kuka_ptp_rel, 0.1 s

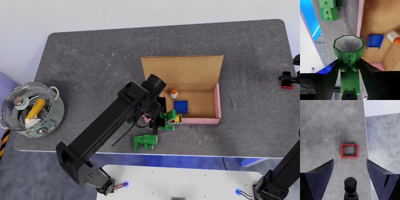R joints -24 121 95 -45 -5 -15, 440 -490 63, 32 -5 -94, -15 -99 0, 66. L joints -37 96 88 -70 16 -128, 248 57 171, -1 -33 -94, 100 -1 -1, 38. Camera -13 2 944, 40 14 -91, 4 -99 -13

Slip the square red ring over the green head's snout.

R: PTP_REL {A1 0.18, A2 0.81, A3 -0.08, A4 0.99, A5 0.05, A6 0.18}
R: GRIP(66.2)
L: GRIP(0.0)
